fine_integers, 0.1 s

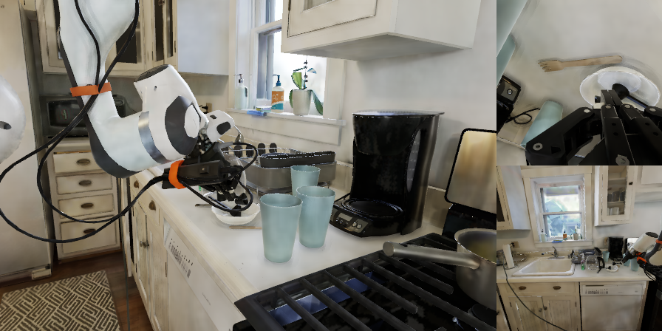R 546 -60 100, 59 -12 -80, -14 96 -24, 4. Camera -78 -447 337, 86 47 -21, 48 -88 3
54612,-5974,10009,-2740,24938,-2556,407

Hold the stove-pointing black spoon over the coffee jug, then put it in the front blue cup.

55282,-4550,15333,-3014,25510,-2162,11
